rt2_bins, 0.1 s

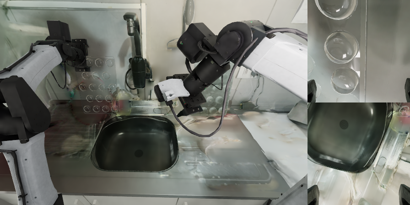R 276 -46 438, 31 39 -86, 79 39 47, 85. L 593 365 486, 92 1 -38, 38 1 92, 97. Camera -60 17 693, 80 1 -60, 2 -100 1

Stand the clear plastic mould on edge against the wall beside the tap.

0 128 128 128 128 128 128 33 128 128 128 128 128 128 0
